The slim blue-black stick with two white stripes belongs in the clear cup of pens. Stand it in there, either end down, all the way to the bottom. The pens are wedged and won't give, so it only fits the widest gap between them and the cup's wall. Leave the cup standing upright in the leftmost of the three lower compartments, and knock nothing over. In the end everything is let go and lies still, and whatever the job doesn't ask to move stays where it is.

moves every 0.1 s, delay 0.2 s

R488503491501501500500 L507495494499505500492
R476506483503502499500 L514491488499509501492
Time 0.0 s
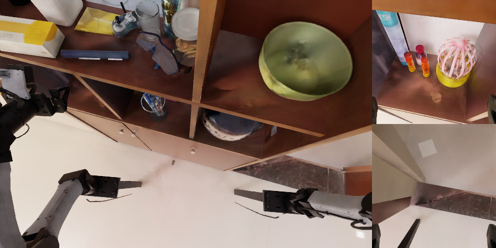C572 R652623294505588547600499493098 L399620318505555584600498496098

R467504477505504498500 L521481485501514501500
R472495481506504497500 L518475490504513502500
R472496482505504498500 L518472492506513502492
R472503482504504499500 L519471490506513502492
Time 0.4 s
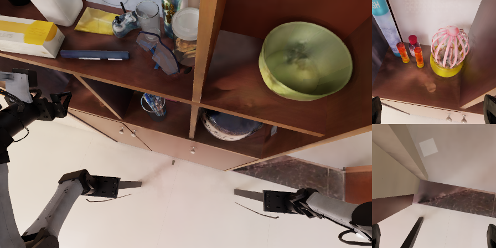C572 R643626287506587548600499491098 L402620314511560580599497489091

R467506478504505499500 L522468488506514502500
R475501483505504498500 L519472491506513502500
R476501482505505498500 L519473493507513502491
R474506482504505499500 L520474492506514502491
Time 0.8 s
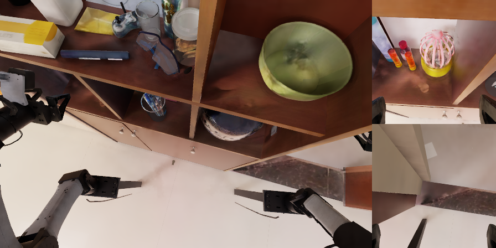C572 R635628281507586551599499488098 L406615311517558580598498481084

R469509478504506499500 L522471490506515502500
R478504483504505499500 L518475493506512501500
R482509483503506499500 L518475494506512501492
R481516481502506500500 L520476493505513501492
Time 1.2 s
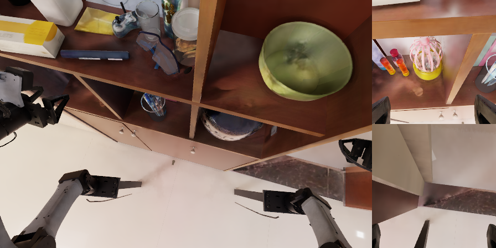C572 R625630274510583554599497486098 L410609309524556579596500471075

R478523477501507501500 L522472492506515502500
R487513484502507500500 L517477494505512501500
R490516485501507501500 L517478496506512502493
R489523483500506502500 L518478496505513502493
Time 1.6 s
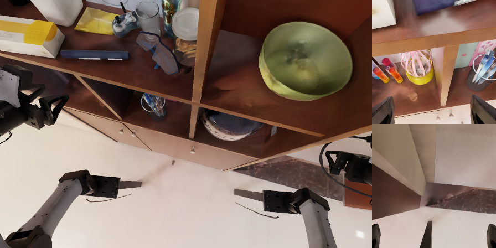C572 R617637266512582556598498483098 L415603307532555577592503460068

R484528479501505502500 L520476496506515502500
R490518485501505501500 L516480497506512501500
R485517489501500503500 L519479498506514502492
R478520490500494504500 L522477498506516502492
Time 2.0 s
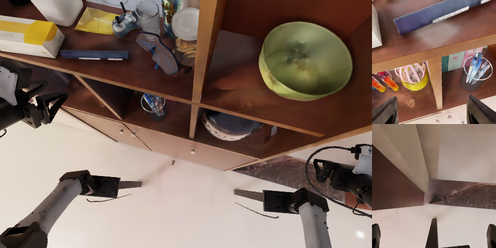C572 R612644262510582556598500482098 L419599306538554575588505453062

R479517490501494504500 L520478500506514502500
R480510492502494505500 L522480502506516502493
R479507494502492505500 L525480502506518503493
R474504494502487506500 L529479504507520504491
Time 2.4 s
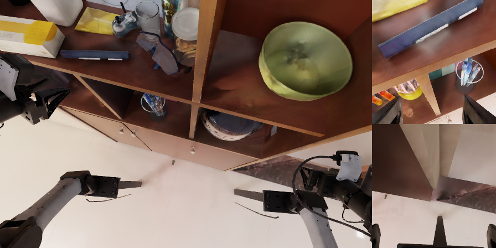C572 R603651259498583556600505497098 L424595308546553571581508442051

R475501494502487506500 L530480505508521504494
R478497494503489506500 L529481505508521504500
R479495494503488506500 L529483504509521505500
R481489495504489506500 L529482503510521505500
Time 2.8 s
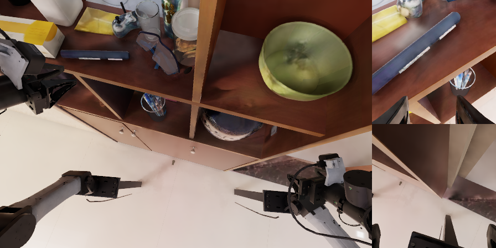C572 R592652255477583551596511526098 L432591312556554563568513428043

R481485495505488506500 L529483502511521505500
R478474497507488506500 L528486504511519505500
R477463499508489507500 L527489505511519506500
R484465504507497507500 L520491502509514504500
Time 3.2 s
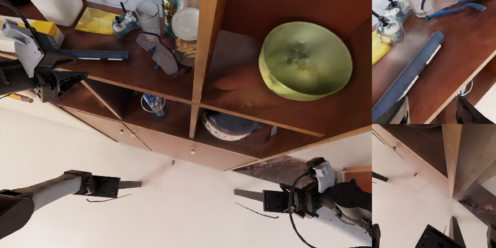C572 R584651251462581544586514549098 L441589316564554555552522418043

R486462508507500507500 L517492502509513504500
R484458507507499507500 L516492501508513504500
R478452505508495507500 L518493502508514504500
R484464505507497506500 L514494501507511502500
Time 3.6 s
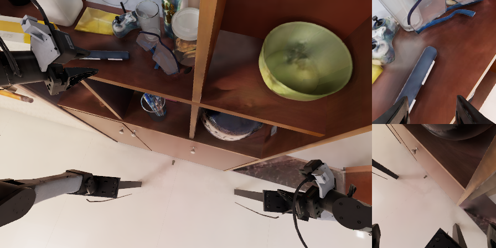C572 R578643250455578544581515557098 L446588318567555550542528414043

R478477507507500505500 L514496501506510502500
R468486508506501505500 L514496502506511503500
R459489509506501504500 L516498505506512504500
R460496509506503502500 L514501508505512504500
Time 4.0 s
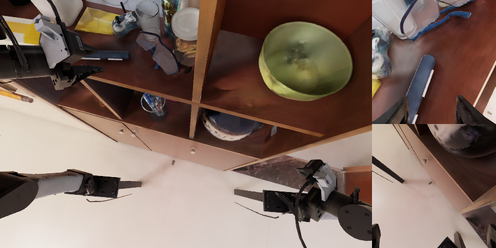C572 R569635250448573544576515563098 L450589320569556546532534412043

R461502508507503501500 L513501508505512504500
R462507508507504500500 L513499507505512504500
R474506508506504500500 L512496504505510502500
R475506511508505500500 L513496505506510502500
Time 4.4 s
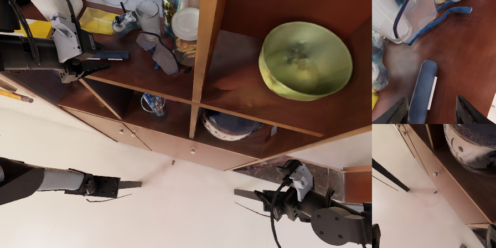C572 R556635251447571547575514564098 L452591323568560541523536410043

R471504514509505502500 L513497505506511503500
R465507517510506501500 L514498507505511503500
R476507514509505499500 L512499507505509502500
R478505518510506499500 L509497503504507501500
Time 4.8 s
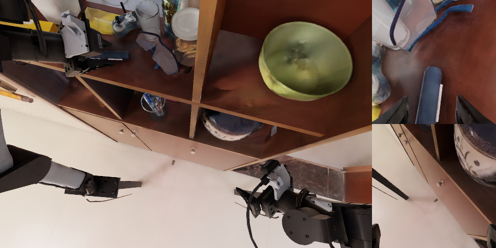C572 R543638254447567553577512562098 L455592327568563537513539409043

R475503523512506501500 L506494498504505499500
R470503527513507501500 L506493497504504499500
R482505524511507498500 L505494497503504498500
R482506523511507498500 L505495496502504498500
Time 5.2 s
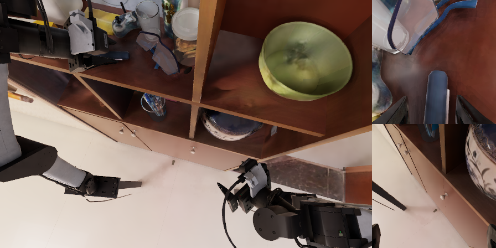C572 R531642258448561559579509560098 L456593328568564536510541409043

R477504524511507500500 L504495497502503498500
R471507526512507500500 L503495497
R481506522510506498500 L502496498
R481506521510506499500 L501497498
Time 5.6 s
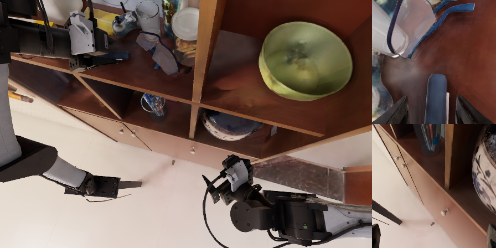C572 R522644262449556566581506558098 L457593328569563535508542409043

R476504522511506501500 L501497499
R470508523511507501500 L500497499
R480507519509506499500 L500498499
R479502521510506500500
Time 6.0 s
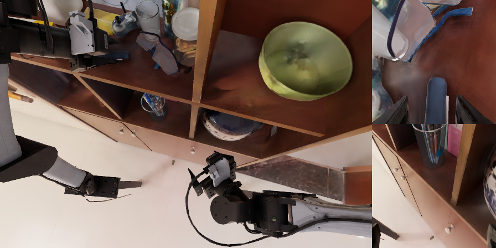C572 R510650267451549572583502555098 L457592327571562535507542410043

R473495524512507504500
R467498526513508503500
R475496521510507502500
R474491521510507503500
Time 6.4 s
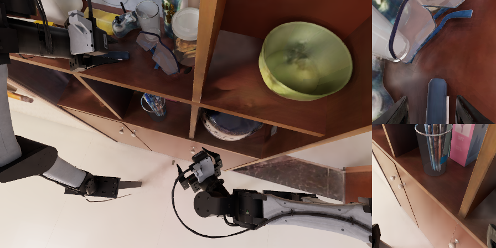C572 R501656272452542577585499553098 L457592327571561535507543410043

R468487523511508505500
R461490525512508505500
R473493520510507502500
R475494521510507502500
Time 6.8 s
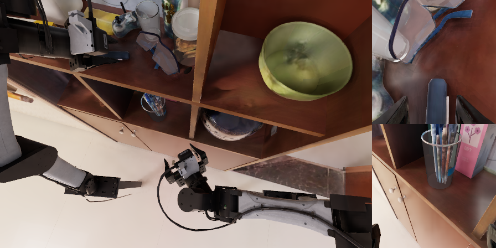C572 R490658276454534582587498550098 L457592327571561535507543410043

R471492524511508505500
R465495527512508505500
R476498522509507501500
R484500528509507501500
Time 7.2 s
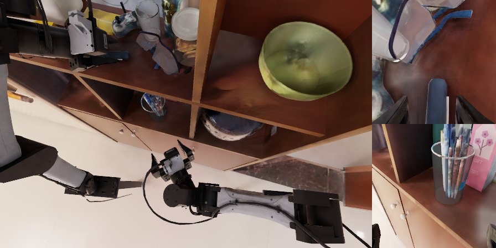C572 R481660280455525586588498547098 L457592327571561535507543410043

R486498536511508505500
R486501542511508505500
R492506533508507499500
R498504528507506499500
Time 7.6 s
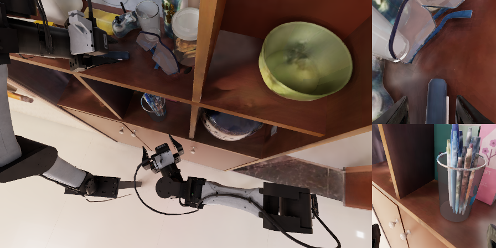C572 R473663289459513590591500542098 L457592327571562535507543410043

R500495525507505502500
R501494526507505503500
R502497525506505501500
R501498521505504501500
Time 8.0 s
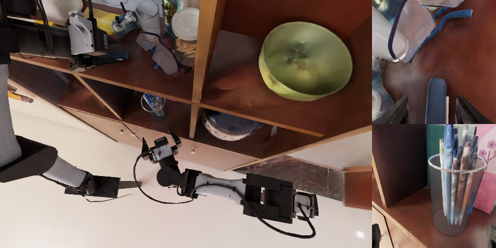C572 R473666296462508592592497538098 L457592327571562535507542410043

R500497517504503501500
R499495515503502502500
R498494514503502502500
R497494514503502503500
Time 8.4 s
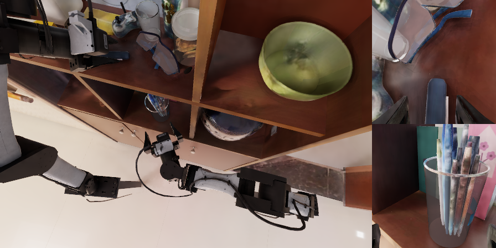C572 R475668301465505593593495535098 L457592327571562535507543410043

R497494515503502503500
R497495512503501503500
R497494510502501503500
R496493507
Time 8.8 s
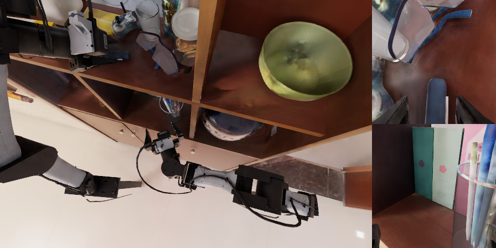C572 R475669304466503594594495534098 L457592327571562535507543410043

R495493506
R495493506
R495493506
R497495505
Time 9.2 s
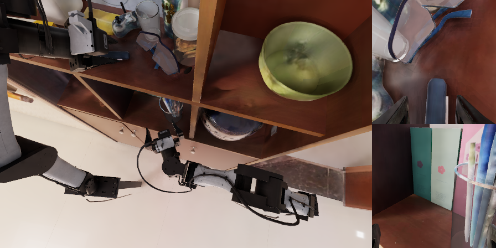C572 R475668304466502594594495534098 L457592327571562535507543410043

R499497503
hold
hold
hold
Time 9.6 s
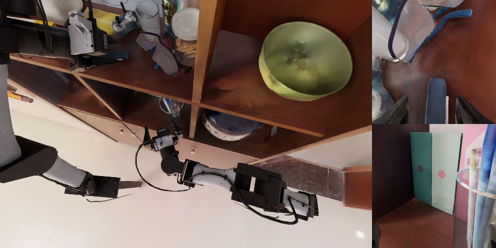C572 R474667305467501594594497533098 L457592327571562535507543410043

R508503500500508500500
R516507501500516500500
R521510500500521499500
R523511497500523499500
R522511495500523499500
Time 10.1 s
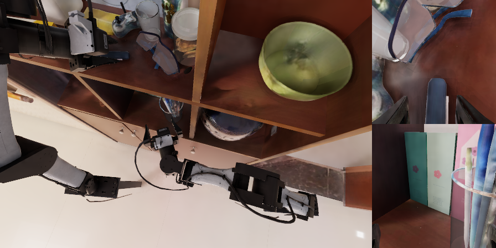C572 R476668307476500597597497524098 L457592327571562535507543410042

R520510491500522499500
R518511489500520499500
R517511489500518499500
R514512493500515499500 L503502500499500501500
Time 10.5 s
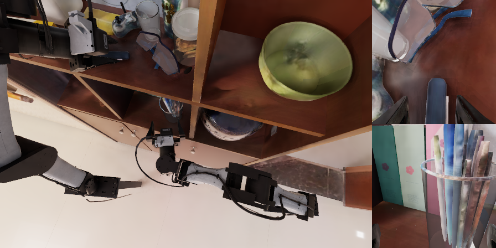C572 R481671308496500600600497504098 L457592327571562535507543410042

R511511497500513499500 L506503500
R508511503500509499500 L508504501498499502495
R507512509500506499500 L508505503497498502495
R506512513499504499500 L508506504497498502500
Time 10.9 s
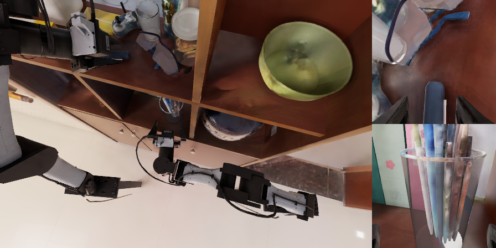C572 R484675308507499600600497493098 L459592327570562534506543410041

R507512519499503499500 L508508506496498502500
R507510522 L506510508495497502500
R505510521 L504511509495497503500
R502508513 L502509508496497502500
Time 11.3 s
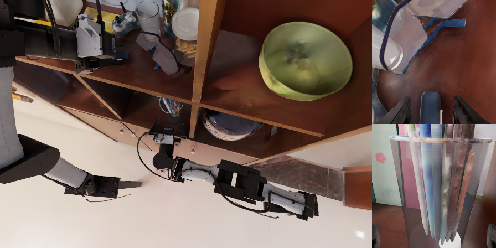C572 R486679314512499599599495488098 L461593326569564534506542409038

R500506510 L502508507497498502500
R500504509 L502507507497498502500
R500503511 L502508507497498502500
R501503509 L502507507497498502500
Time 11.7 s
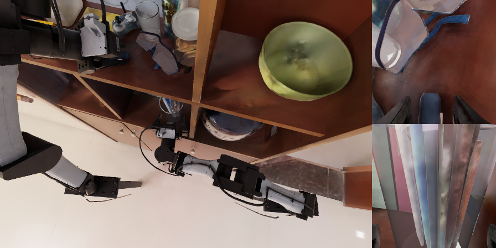C572 R486680318512499599599495488098 L461594327567566534506540409038

R501503507 L502507506497499501500
R501504506 L502507507497499501500
R501504507500500500500 L502508507497499501500
R502504508 L502508507497499502500
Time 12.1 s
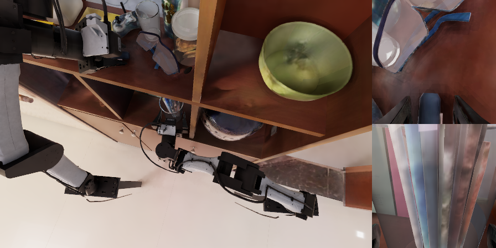C572 R487680321512499599599496488098 L461595327566567534506540408038

R502504508 L501508507497498502500
R501503505 L502507507498499501494
R500501502 L502506506498499501494
L502506505
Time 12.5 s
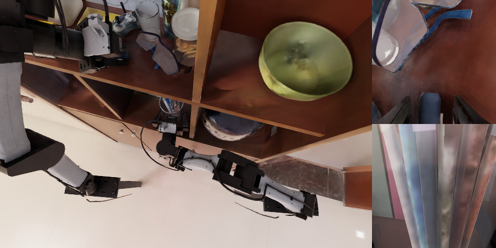C572 R487681324513499599599496487098 L461595327566568533507539408035

L502506505
L502505504
L501503503
L500503502
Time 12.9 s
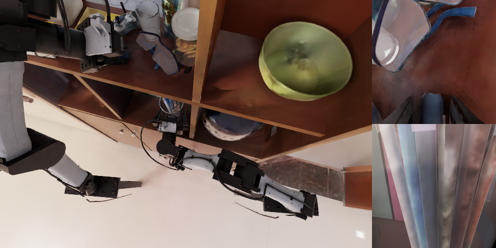C572 R487681324512499599599496488098 L462596328565568533507538408033

L500503501
L500503501
L500503501
L500503501
L500502501499500500494
L500502501499500500494
hold
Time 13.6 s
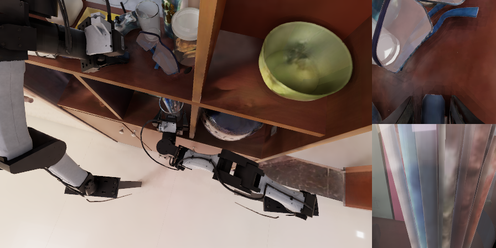C572 R487681324512499599599496488098 L462596328565568533507538408031

hold
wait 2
R500501499500501500491 L500501500500500500495
R500501499500501500491 L500501500500500500495
R500501499500501500495
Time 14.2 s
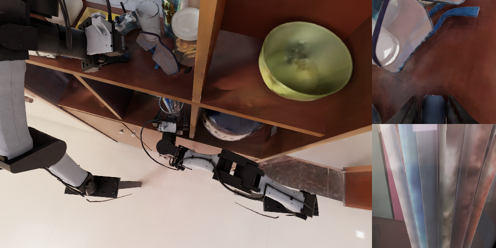C572 R487681324512499599599496488096 L462596329565568533507538408026

hold
hold
hold
R499498500500500501476 L498500500500499501486
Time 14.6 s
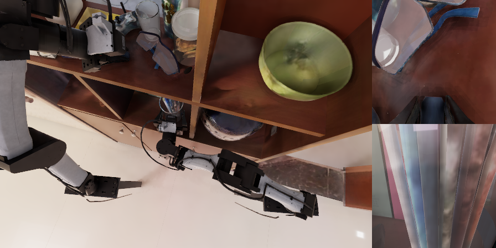C572 R487682324512499599599495488089 L462597329566568532507537407023

R499498500500500501476 L498501500500499501486
R500498500500500501484 L499500500500499501490
R500498500500500501484 L499500500500499501490
R500498500500500501484 L499500500500499501490
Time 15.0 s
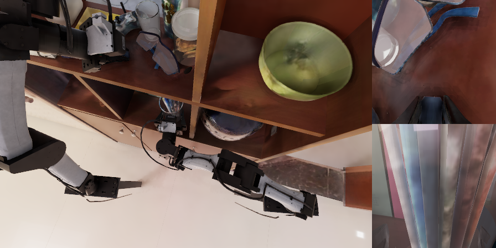C572 R487682324512500599599495488082 L462597329566568532507537407020

R500498500
R500498500
R500498500
hold
